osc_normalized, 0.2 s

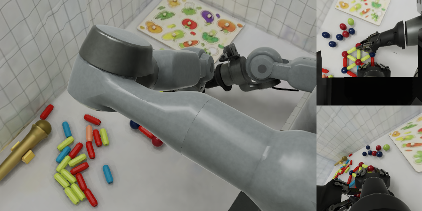R 454 -105 24, 72 38 -58, 3 -85 -53, 35. L 351 -55 25, 5 -12 -99, -90 -43 1, 17. Camera 80 458 1041, 31 -42 -85, -80 -59 0

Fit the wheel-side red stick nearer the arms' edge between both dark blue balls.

[0.000, 0.000, 0.000, 0.000, 0.000, 0.000, 1.00, -0.002, -0.001, 0.004, 0.000, 0.000, 0.000, 0.33]
